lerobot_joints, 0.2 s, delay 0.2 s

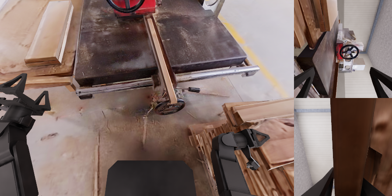R joints 11 2 -11 -75 -95 26 -72, 346 -447 -60, 10 -100 0, 1 0 -100, 32. L joints -13 -12 33 106 107 11 -30, 481 413 110, 100 -3 1, -1 0 100, 99. Torso joints 52. Base. Camera 218 25 481, 50 0 -87, 0 -100 0
{"right_j1.pos": 10.8, "right_j2.pos": 2.1, "right_j3.pos": -11.4, "right_j4.pos": -74.8, "right_j5.pos": -94.6, "right_j6.pos": 26.0, "right_j7.pos": -71.5, "right_grip.pos": 32, "left_j1.pos": -12.7, "left_j2.pos": -11.7, "left_j3.pos": 33.2, "left_j4.pos": 106.1, "left_j5.pos": 107.0, "left_j6.pos": 10.8, "left_j7.pos": -29.8, "left_grip.pos": 99, "t1.pos": 52.4, "forward.pos": 0.0, "left.pos": 0.0, "turn_left.pos": 0.0}

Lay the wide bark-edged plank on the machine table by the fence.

{"right_j1.pos": 10.8, "right_j2.pos": 2.3, "right_j3.pos": -11.4, "right_j4.pos": -74.5, "right_j5.pos": -94.6, "right_j6.pos": 25.3, "right_j7.pos": -71.5, "right_grip.pos": 0, "left_j1.pos": -12.7, "left_j2.pos": -11.7, "left_j3.pos": 33.2, "left_j4.pos": 106.1, "left_j5.pos": 107.0, "left_j6.pos": 10.8, "left_j7.pos": -29.8, "left_grip.pos": 100, "t1.pos": 52.4, "forward.pos": 0.0, "left.pos": 0.0, "turn_left.pos": 0.0}
